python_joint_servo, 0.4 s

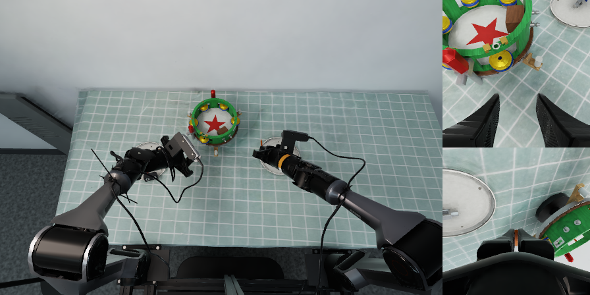R joints 32 93 -45 -44 4 82, 344 -83 107, 59 35 -73, -5 92 40, 4. L joints -8 88 -41 -69 31 104, 327 153 112, 44 -51 -74, -80 -60 -6, 39. Camera 36 50 851, 39 1 -92, 2 -100 0
right.servo_j([0.565, 1.622, -0.784, -0.774, 0.078, 1.433])
right.gripper.move(0.004)
left.servo_j([-0.136, 1.534, -0.711, -1.210, 0.544, 1.807])
left.gripper.move(0.039)

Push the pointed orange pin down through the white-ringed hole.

right.servo_j([0.655, 1.654, -0.992, -0.374, 0.219, 1.451])
right.gripper.move(0.000)
left.servo_j([-0.078, 1.571, -0.724, -1.280, 0.664, 1.908])
